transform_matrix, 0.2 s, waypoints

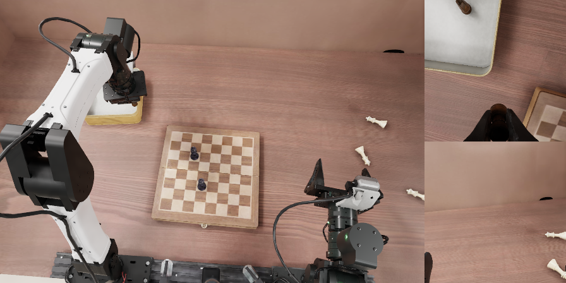R 245 -281 188, 99 -12 -4, -12 -99 -7, 96. L 423 243 150, 19 6 -98, 25 -97 -1, 13. Camera 2 -6 809, 42 3 -90, 7 -100 0
right matrix: 0.033 -0.121 0.992 0.245 -0.071 -0.990 -0.118 -0.281 0.997 -0.066 -0.041 0.188; gripper: 0.096
left matrix: 0.949 0.251 0.188 0.423 0.245 -0.968 0.055 0.243 0.196 -0.006 -0.981 0.150; gripper: 0.013

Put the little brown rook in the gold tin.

right matrix: 0.032 -0.121 0.992 0.245 -0.070 -0.990 -0.118 -0.281 0.997 -0.066 -0.040 0.188
left matrix: 0.959 0.194 0.206 0.458 0.190 -0.981 0.037 0.296 0.209 0.004 -0.978 0.132; gripper: 0.007
